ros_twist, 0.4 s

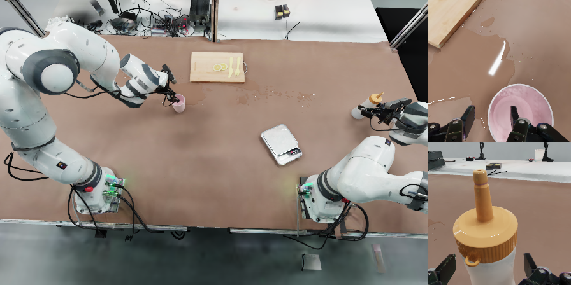R 453 -823 85, 82 32 -47, 36 -93 0, 84. L 463 203 67, 15 -44 -88, -87 -49 10, 47. Camera -231 -16 1026, 41 0 -91, 3 -100 2

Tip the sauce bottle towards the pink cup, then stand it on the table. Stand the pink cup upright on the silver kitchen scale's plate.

right_twist: {linear: {x: 0.000, y: 0.000, z: 0.000}, angular: {x: 0.00, y: 0.00, z: 0.00}}
right_gripper: {position: 0.011}
left_twist: {linear: {x: 0.001, y: 0.001, z: 0.011}, angular: {x: -0.01, y: 0.01, z: 0.00}}
left_gripper: {position: 0.000}
